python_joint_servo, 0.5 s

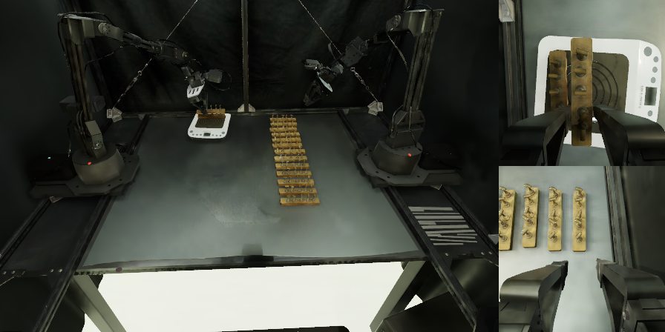R joints -77 12 22 48 54 -103, 363 -251 89, 2 64 -77, 100 -3 0, 27. L joints 50 11 16 -18 50 65, 313 165 83, 4 -33 -94, -100 3 -6, 22. Camera -696 24 588, 79 -3 -62, -4 -100 -1
right.servo_j([-1.343, 0.215, 0.392, 0.838, 0.950, -1.799])
right.gripper.move(0.027)
left.servo_j([0.875, 0.196, 0.280, -0.306, 0.873, 1.142])
left.gripper.move(0.022)

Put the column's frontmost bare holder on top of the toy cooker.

left.servo_j([0.878, 0.238, 0.309, -0.319, 0.852, 1.148])
left.gripper.move(0.000)
